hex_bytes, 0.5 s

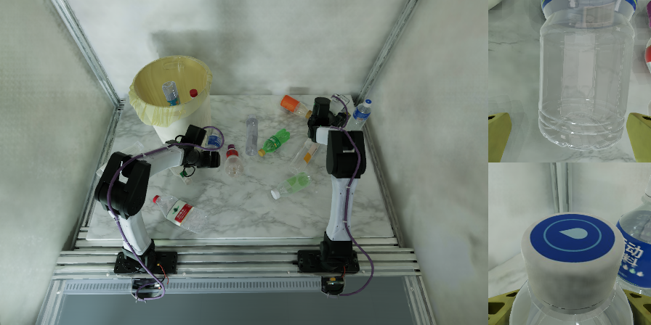R 413 854 766, 72 24 65, 66 1 -75, 60. L -147 914 544, 20 90 38, 98 -19 -8, 81. Camera 963, 1 86 51, 100 -1 0

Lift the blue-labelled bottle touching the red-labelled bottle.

7FF800800800800800C9E7D77F78CB8067C68091D2
